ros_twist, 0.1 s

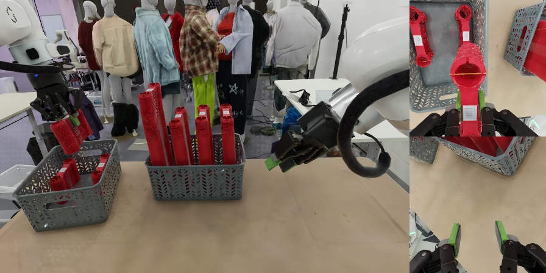R 442 -180 202, 22 64 -74, 50 -72 -47, 48. L 592 363 266, 1 -20 -98, 13 -97 20, 20. Camera -40 -44 507, 90 5 -42, 3 -100 -5

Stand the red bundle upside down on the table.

right_twist: {linear: {x: -0.039, y: 0.055, z: 0.086}, angular: {x: 0.69, y: 0.45, z: -0.04}}
right_gripper: {position: 0.049}
left_twist: {linear: {x: -0.178, y: -0.194, z: 0.024}, angular: {x: -0.95, y: -0.03, z: -0.09}}
left_gripper: {position: 0.000}
